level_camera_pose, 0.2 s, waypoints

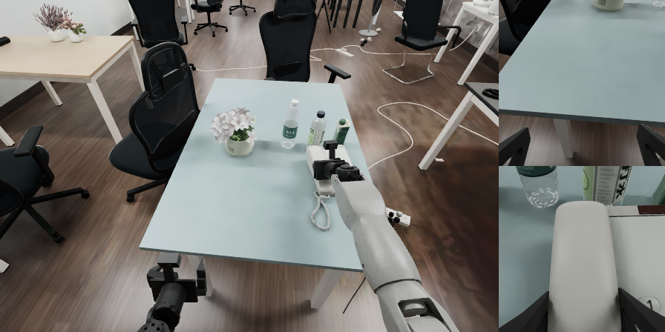R 275 665 680, -11 54 83, 99 0 12, 52. L -169 634 281, 3 39 92, 100 -3 -3, 89. Base. Camera 734, 0 70 71, 100 0 0
R569666420489554583599500512052 L458658320503539592600497497089 B500500500

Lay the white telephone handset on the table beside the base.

R568663419489555583599501513011
